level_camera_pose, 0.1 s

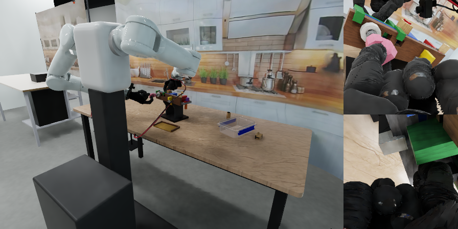R -48 323 1349, -54 82 -20, 3 -22 -98, 0, tips 6 -143 186, -3 -153 183, 6 -121 124, 17 -127 123, 27 -118 106. L -141 331 1271, 72 -1 69, 63 43 -64, 6, tips 5 126 191, -6 148 196, 3 115 136, 20 117 137, 34 114 113. Camera 485, 0 34 94, 100 0 0
R488581587446582480503478402000t500500500i500500500m500500500r500500500l500500500 L465583568572499569563543436006t500500500i500500500m500500500r500500500l500500500

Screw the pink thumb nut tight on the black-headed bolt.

R488580588446582481503479402000t499500500 L465583568572499569563544436000
